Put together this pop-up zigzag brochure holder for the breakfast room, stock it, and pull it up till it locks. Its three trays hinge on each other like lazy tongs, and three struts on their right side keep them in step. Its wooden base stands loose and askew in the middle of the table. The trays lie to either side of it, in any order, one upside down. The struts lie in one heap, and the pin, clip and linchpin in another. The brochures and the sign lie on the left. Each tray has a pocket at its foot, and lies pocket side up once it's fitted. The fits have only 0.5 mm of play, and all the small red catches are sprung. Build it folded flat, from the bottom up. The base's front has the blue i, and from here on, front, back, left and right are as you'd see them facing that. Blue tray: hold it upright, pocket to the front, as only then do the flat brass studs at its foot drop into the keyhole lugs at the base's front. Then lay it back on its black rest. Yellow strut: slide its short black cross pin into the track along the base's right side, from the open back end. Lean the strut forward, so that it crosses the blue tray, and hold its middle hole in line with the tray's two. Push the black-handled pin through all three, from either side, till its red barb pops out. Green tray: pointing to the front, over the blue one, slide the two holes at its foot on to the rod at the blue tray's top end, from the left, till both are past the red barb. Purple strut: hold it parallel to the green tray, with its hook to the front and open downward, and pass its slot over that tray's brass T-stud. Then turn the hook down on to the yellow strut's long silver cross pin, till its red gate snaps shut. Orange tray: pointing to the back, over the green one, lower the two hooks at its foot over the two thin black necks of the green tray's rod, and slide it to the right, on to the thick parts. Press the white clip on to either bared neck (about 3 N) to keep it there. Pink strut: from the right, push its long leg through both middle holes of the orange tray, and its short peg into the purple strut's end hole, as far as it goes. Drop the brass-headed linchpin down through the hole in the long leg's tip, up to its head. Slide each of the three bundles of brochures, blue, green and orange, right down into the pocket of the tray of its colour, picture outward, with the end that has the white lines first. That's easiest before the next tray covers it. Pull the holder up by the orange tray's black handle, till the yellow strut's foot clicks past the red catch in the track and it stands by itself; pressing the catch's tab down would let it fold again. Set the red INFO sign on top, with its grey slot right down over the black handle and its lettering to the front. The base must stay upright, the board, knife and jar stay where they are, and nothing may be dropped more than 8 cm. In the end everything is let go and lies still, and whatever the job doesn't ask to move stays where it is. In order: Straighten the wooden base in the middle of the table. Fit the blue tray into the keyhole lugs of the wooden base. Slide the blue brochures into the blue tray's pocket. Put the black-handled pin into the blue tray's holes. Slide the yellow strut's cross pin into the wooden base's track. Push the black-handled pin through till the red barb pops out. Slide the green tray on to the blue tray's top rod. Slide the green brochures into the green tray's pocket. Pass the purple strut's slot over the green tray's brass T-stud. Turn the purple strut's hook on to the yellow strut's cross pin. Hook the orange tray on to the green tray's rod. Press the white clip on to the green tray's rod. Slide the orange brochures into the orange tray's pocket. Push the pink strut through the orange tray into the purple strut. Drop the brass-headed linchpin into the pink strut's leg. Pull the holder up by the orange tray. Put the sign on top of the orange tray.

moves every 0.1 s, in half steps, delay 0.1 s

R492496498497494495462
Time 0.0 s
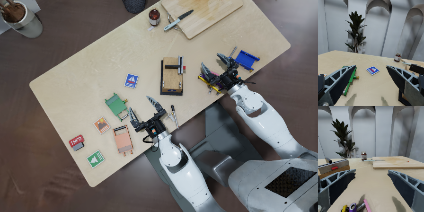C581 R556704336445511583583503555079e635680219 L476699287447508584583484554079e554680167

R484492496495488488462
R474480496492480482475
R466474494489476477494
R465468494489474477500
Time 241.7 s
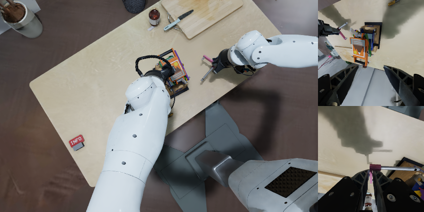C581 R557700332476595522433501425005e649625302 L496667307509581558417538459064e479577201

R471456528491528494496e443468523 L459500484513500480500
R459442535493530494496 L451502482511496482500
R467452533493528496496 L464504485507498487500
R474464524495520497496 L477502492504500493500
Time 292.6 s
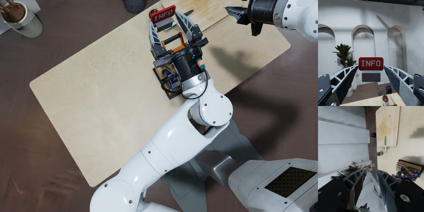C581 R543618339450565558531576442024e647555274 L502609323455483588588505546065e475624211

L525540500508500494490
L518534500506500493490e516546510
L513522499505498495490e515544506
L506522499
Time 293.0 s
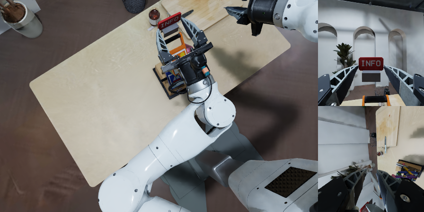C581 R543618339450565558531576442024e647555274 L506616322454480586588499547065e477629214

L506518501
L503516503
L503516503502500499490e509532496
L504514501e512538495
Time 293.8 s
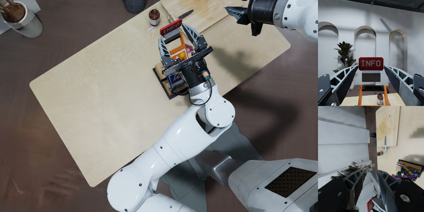C581 R543618339450565558531576442024e647555274 L507621322453479586588498548065e480638213

Le504510499
hold
hold
hold
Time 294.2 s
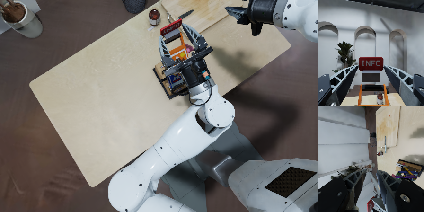C581 R543618339450565558531576442024e647555274 L507621323453479586588498547065e480639213

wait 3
L501502502
L503506505
L503508505
L505510503500500502490e513526499
L503512503e514532495
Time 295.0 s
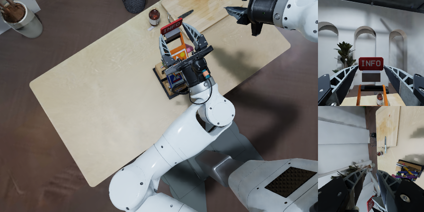C581 R543618339450565558531576442024e647555274 L508621323453478586588499547065e481640213

L500516500
L498512500
L500510500
L500512500e510524494
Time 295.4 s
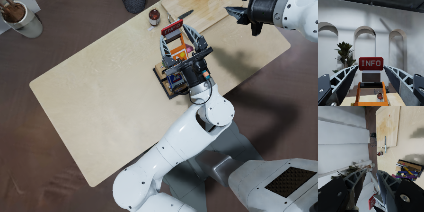C581 R543618339450565558531576442024e647555274 L507623323453478586588498548065e483644212

L502512500e512528493
L498514500
L498512501
L500510502
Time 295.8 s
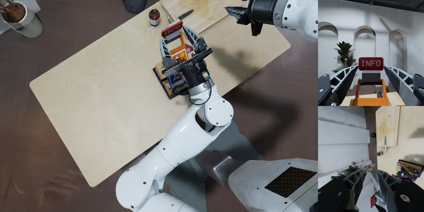C581 R543618339450565558531576442024e647555274 L508626324453479586588498548065e484648211

L500510500e512520495
L502512500e512524493
L498516500
L498514500
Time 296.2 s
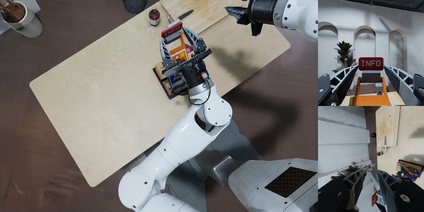C581 R543618339450565558531576442024e647555274 L508627324453478586588499548065e485650210

L500512500
L500516500
L500500500500500500490
hold
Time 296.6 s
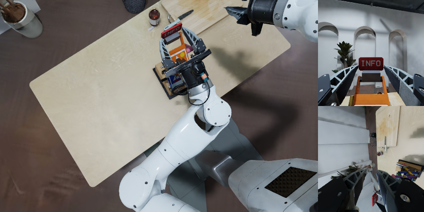C581 R543618339450565558531576442024e647555274 L508627324453477585588498548065e486650210

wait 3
L500502500
L500504500
L500506498
L500508498
L498510500e512520495
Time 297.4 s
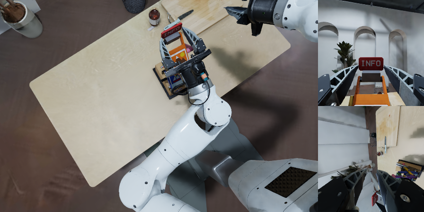C581 R543618339450565558531576442024e647555274 L508627324453477586588498547065e486651210

L498510501e514522493
L498512501
L500508500
L500506500
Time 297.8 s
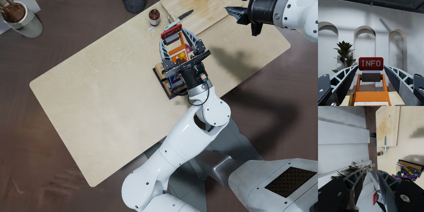C581 R543618339450565558531576442024e647555274 L507629324453478586588498547065e487653209

L500504500
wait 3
L500502498
L500506498
L500508500
L500508500e511516497
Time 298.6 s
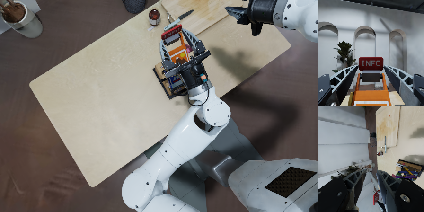C581 R543618339450565558531576442024e647555274 L508630324453478586588498547065e488654208

L500506500e514518495
L498506500
L498506500
L500500500
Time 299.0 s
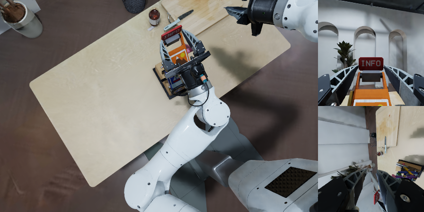C581 R543618339450565558531576442024e647555274 L508630324453477585588498547065e489656208

hold
L500498500
hold
hold
